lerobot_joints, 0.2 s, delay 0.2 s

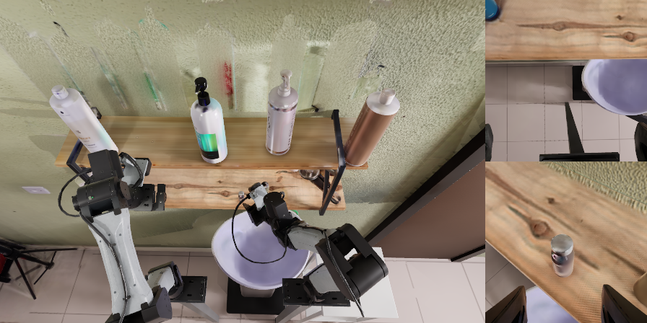R joints 34 80 20 28 -5 -3, 286 -19 75, 65 55 -53, 64 -77 0, 51. L joints 21 63 91 -93 10 19, 186 271 310, 45 -1 -89, -1 -100 1, 98. Camera -144 -17 990, 55 3 -83, 2 -100 -2
{"right_j1.pos": 34.0, "right_j2.pos": 80.2, "right_j3.pos": 20.4, "right_j4.pos": 28.1, "right_j5.pos": -5.1, "right_j6.pos": -2.8, "right_grip.pos": 52, "left_j1.pos": 21.2, "left_j2.pos": 62.6, "left_j3.pos": 90.5, "left_j4.pos": -92.8, "left_j5.pos": 10.1, "left_j6.pos": 19.4, "left_grip.pos": 100}

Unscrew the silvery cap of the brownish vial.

{"right_j1.pos": 35.2, "right_j2.pos": 90.5, "right_j3.pos": 26.7, "right_j4.pos": 32.4, "right_j5.pos": -3.9, "right_j6.pos": -2.2, "right_grip.pos": 51, "left_j1.pos": 21.2, "left_j2.pos": 62.6, "left_j3.pos": 90.5, "left_j4.pos": -92.8, "left_j5.pos": 10.1, "left_j6.pos": 19.4, "left_grip.pos": 100}
